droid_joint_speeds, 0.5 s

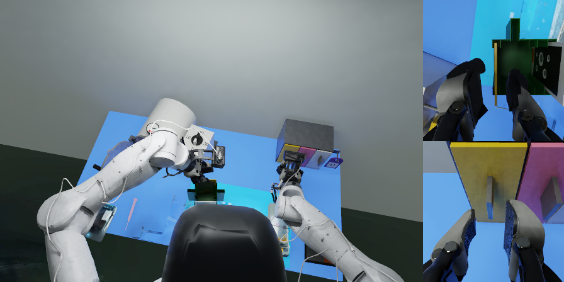R joints -47 -37 29 -100 -21 50 4, 569 -291 126, 92 -13 -37, -14 -99 0, 27. L joints 9 -57 -20 -89 10 -37 -68, 450 32 215, 2 -50 -86, -100 -3 -1, 19. Camera 64 4 1167, 48 2 -87, 5 -100 1

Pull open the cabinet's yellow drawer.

[0.00, -0.11, 0.07, 0.18, -0.08, -0.11, 0.05, 0.77, 0.00, 0.00, 0.00, 0.00, 0.00, 0.00, 0.00, 0.83]
